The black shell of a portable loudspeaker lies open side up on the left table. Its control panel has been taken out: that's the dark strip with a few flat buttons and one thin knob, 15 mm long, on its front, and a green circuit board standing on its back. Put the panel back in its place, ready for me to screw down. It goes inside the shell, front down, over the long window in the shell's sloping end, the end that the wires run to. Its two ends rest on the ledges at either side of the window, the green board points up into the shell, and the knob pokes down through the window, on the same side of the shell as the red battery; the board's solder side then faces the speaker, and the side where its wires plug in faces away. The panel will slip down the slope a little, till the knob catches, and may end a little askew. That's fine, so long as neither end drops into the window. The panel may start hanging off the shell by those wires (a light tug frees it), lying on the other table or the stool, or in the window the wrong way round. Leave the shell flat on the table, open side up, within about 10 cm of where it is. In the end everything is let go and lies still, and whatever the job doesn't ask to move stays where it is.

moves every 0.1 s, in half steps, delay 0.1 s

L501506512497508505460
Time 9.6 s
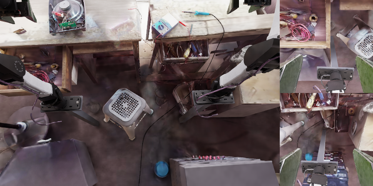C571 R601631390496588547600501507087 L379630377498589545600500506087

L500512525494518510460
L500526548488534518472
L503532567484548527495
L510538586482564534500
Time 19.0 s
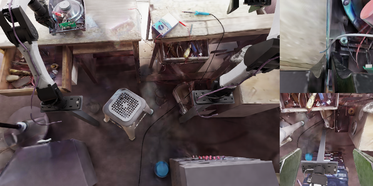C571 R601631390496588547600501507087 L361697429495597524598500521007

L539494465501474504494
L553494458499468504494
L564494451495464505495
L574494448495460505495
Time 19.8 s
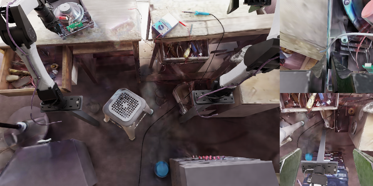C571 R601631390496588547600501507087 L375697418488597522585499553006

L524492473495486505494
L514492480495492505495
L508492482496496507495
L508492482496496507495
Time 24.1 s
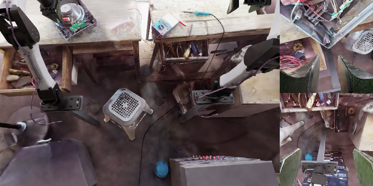C571 R601631390496588547600501507087 L390671416520596519597484480029

L553524569546584447500
L548526568547572449500
L542526570548560453500
L538528567543546456500
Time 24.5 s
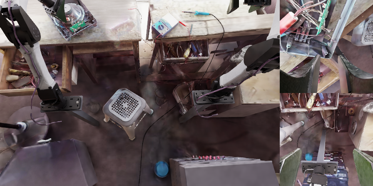C571 R601631390496588547600501507087 L395673419541589517578475442029

L532528562537536460500
L524526554528522466500
L519522549521512470500
L515520544515506471500
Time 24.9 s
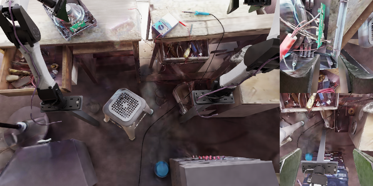C571 R601631390496588547600501507087 L397675422551584518564477427029

L513516542513502472500
L513518542513500472500
L511516543513498472500
L511516543512498472500
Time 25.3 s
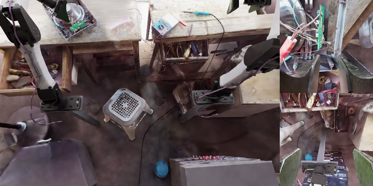C571 R601631390496588547600501507087 L398675422552584518562478425029

L510516541512498474500
L510514541512498474500
L510514541512498474500
L512514540512498474500
L512514540512498474500
L512514540512498474500
L512514538510498475500
L512516538510498475500
L511514536510498475500
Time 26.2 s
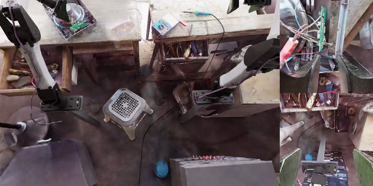C571 R601631390496588547600501507087 L397676423553583519562478425029

L515508533511500477500
L517506533511500477500
L516506531511500477500
L516506531511500477500
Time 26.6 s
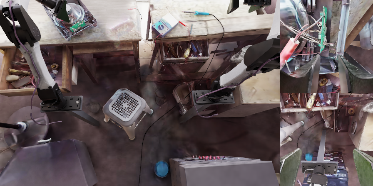C571 R601631390496588547600501507087 L397676424553582519562477425029

L514506531511500477500
L514506531509500477500
L514506531509500477500
L514506531511500479500
L515502533513500478500
L515498533513500478500
L514500530511500479500
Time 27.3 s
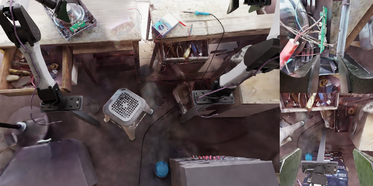C571 R601631390496588547600501507087 L397677424554582519562476425029

L514516531508502475507
L513534536505504472507
L516560537502508468500
L515576535502508467500
L520564528507506469500
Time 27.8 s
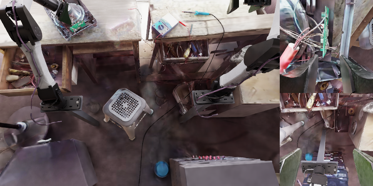C571 R601631390496588547600501507087 L397684424556581514560472425036

L522548523512502472500
L524534523514500474500
L523522525516500475500
L521502534519498479500
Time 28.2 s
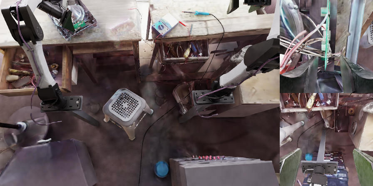C571 R601631390496588547600501507087 L398695422559580509557466425036

L519490534519498479500
L519482534519498479500
L520480530517498479500
L520480528515498478500
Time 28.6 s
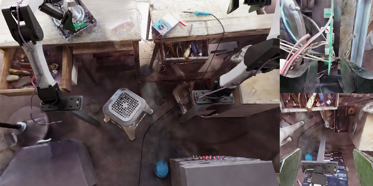C571 R601631390496588547600501507087 L398697423560580511557467424036

L519480526515498478500
L519480526513498478500
L521480526513498478500
L519480526513498478500
L521480526513498478500
L521480526513498478500
L521480526513498478500
L519480526513498478500
L521480526513498478500
L519480524514498480500
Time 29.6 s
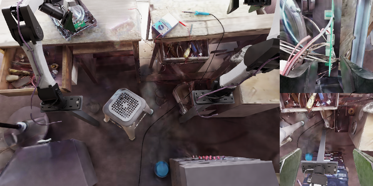C571 R601631390496588547600501507087 L398697423560579511556468424036

L516482523514498480500
L516482523512498481500
L516482521512498481500
L516480521512498482500
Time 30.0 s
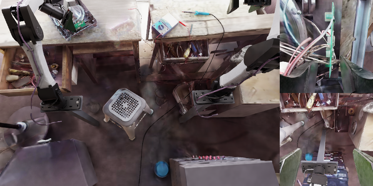C571 R601631390496588547600501507087 L399697424561578512556468424036

L516480521510498483500
L515482519510498483500
L515482519510498483500
L515480519510498483500
L515480519510498483500
L515482519510498483500
L521470511501498471500
L530458505492500459500
L528460505492500459500
L523478502491498465500
L520496491491498471500
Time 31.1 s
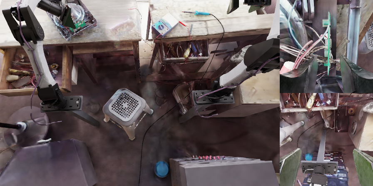C571 R601631390496588547600501507087 L400692425566574511553464424036

L520498497494498477500
L518498506498498478500
L517498508499498480464
L517498510501498479464
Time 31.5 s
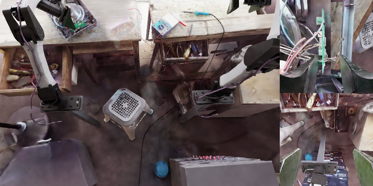C571 R601631390496588547600501507087 L400691423568573508552460425027

L515498511501496479482
L515498511501496479500
L517498510501496479500
L517498510501496479500
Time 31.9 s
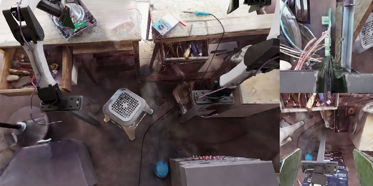C571 R601631390496588547600501507087 L400691423568573508552460425001

L517496508498496478499
L518494506496496476499
L520490505494496475499
L520488505493496473499
L521486503491496471499
L521484501491496471499
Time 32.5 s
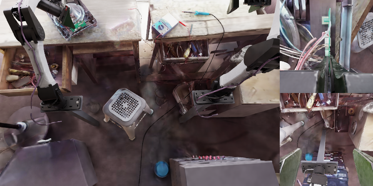C571 R601631390496588547600501507087 L401691423569572506552457426001

L521484501491496471499
L520482499491494471499
L519486501493494473499
L517488504496494474499
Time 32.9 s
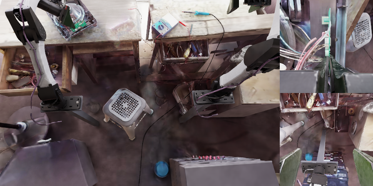C571 R601631390496588547600501507087 L402690422571570503550453428001

L517492508498494476499
L515492511498494478499
L513494511498494478499
L513494511501494479499
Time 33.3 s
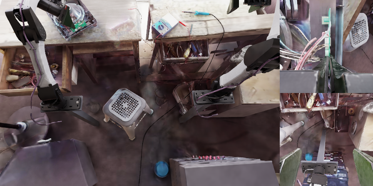C571 R601631390496588547600501507087 L402689421572569503550451429001

L513494511501494479499
L513494511501494479499
L513494511501494479499
L515494511501494479499
L515494511501494479499
L513494511501494479499
L513494511501494479499
L513494511501494479499
L513494511501494479499
L515494511501494479499
L513494511499496480499
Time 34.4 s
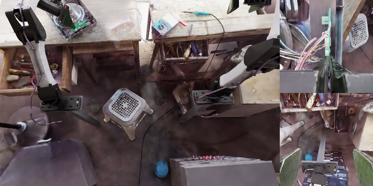C571 R601631390496588547600501507087 L402689422573568503550450429001

L513496509500496484499
L515494509500498485499
L514490505500498485499
L514490505500498485499
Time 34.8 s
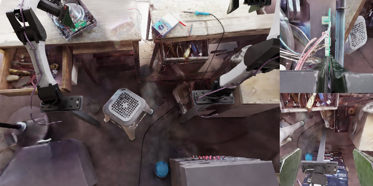C571 R601631390496588547600501507087 L402690422574567503549449429001

L514490505501498487499
L514490505501498487499
L514492505501498487499
L514492505501498487499
L512476505508498492499
L510460506514498497499
L504428501524496506499
L498394499535494518499
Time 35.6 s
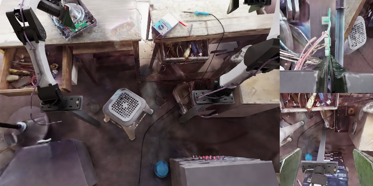C571 R601631390496588547600501507087 L402690422575567503549449429001

L461376475524476531499
L428372461514458538499
L406402437491438537499
L388436425474424536499
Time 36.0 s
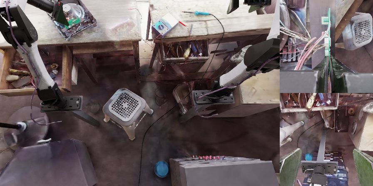C571 R601631390496588547600501507087 L396675415563577514562462432001

L393466420463416534499
L405476419459412533499
L422476419459410533499
L428470421463408532499
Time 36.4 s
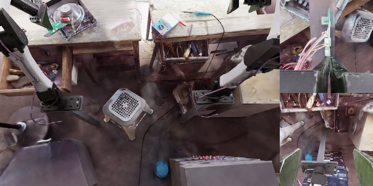C571 R601631390496588547600501507087 L379671402541590518589466469001

L434470426465406534499
L437474429467402533499
L442480441472400536499
L444484448474400537499
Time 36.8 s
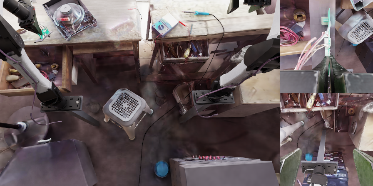C571 R601631390496588547600501507087 L369669392518598512597480515001

L446488464480400542499
L444488475485400545499
L443492488490398548499
L442496500494398551499
